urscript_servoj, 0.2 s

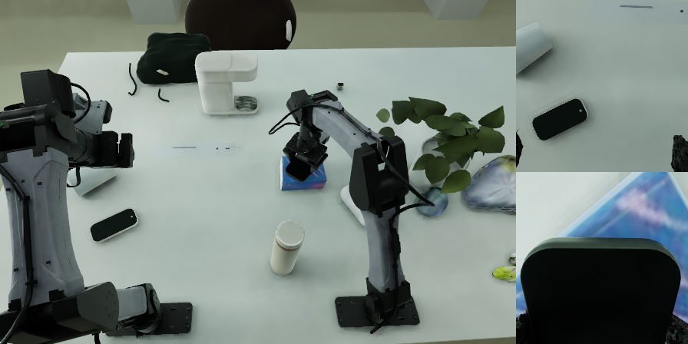R joints 20 128 112 -74 0 57, 408 -134 66, -1 0 -100, -61 -79 1, 71. L joints 12 76 99 -84 5 9, 273 327 307, 48 1 -88, 2 -100 0, 94. Camera -118 35 826, 55 -3 -83, -4 -100 2
servoj([0.3406, 2.2368, 1.9537, -1.2898, 0.0007, 0.9946]) # right
rq_move(63) # right
servoj([0.2160, 1.3319, 1.7349, -1.4712, 0.0954, 0.1644]) # left
rq_move(0) # left

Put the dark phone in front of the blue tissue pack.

servoj([0.3388, 2.2255, 1.9723, -1.3243, -0.0062, 0.9929]) # right
rq_move(174) # right
